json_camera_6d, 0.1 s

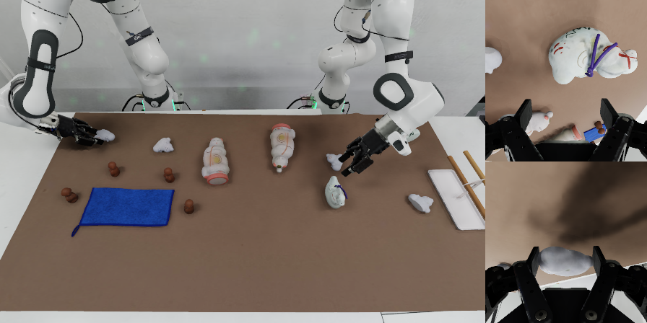R -580 -99 1108, 57 22 79, -52 -65 56, 66. L 338 20 935, -59 61 53, -18 54 -83, 82. Camera 875, 2 -60 -80
{"right": {"position": [-0.580, -0.099, 1.108], "rotation": [-0.637, 0.729, 0.250, -0.523, -0.647, 0.555], "gripper": 0.066}, "left": {"position": [0.338, 0.020, 0.935], "rotation": [0.788, 0.580, 0.207, -0.178, 0.536, -0.825], "gripper": 0.082}}

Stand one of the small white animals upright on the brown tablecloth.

{"right": {"position": [-0.581, -0.116, 1.082], "rotation": [-0.667, 0.744, 0.022, -0.582, -0.540, 0.607], "gripper": 0.026}, "left": {"position": [0.343, -0.007, 0.960], "rotation": [0.835, 0.547, -0.053, -0.340, 0.438, -0.832], "gripper": 0.081}}
